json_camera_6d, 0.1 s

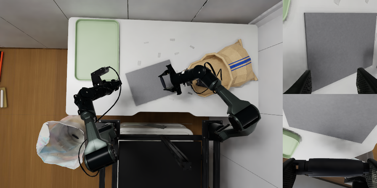R 119 -64 979, -68 14 72, 39 90 19, 71. L -128 -50 925, 47 -29 84, 79 -29 -54, 43. Camera 1116, 6 -4 -100
{"right": {"position": [0.119, -0.064, 0.979], "rotation": [0.625, -0.406, 0.667, 0.385, 0.903, 0.189], "gripper": 0.071}, "left": {"position": [-0.128, -0.050, 0.925], "rotation": [-0.401, -0.912, -0.087, 0.788, -0.295, -0.540], "gripper": 0.043}}

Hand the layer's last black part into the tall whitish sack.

{"right": {"position": [0.082, -0.064, 0.963], "rotation": [0.522, -0.461, 0.718, 0.423, 0.871, 0.250], "gripper": 0.030}, "left": {"position": [-0.085, -0.053, 0.919], "rotation": [-0.356, -0.927, -0.120, 0.782, -0.225, -0.581], "gripper": 0.044}}
